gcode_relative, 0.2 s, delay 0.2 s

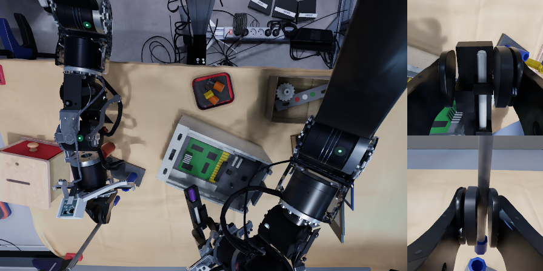R 464 -225 196, 100 1 -3, 1 -100 0, 8. L 509 -5 172, 38 -50 -78, 16 -79 59, 29. Camera 148 1 553, 32 -1 -95, -1 100 -2

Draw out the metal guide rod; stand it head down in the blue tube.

T1 G91 G1 X0.0 Y0.0 Z0.0 A0.0 B0.0 C0.0 S0.0
T2 G91 G1 X5.3 Y3.0 Z1.2 A-2.4 B0.3 C2.0 S0.0
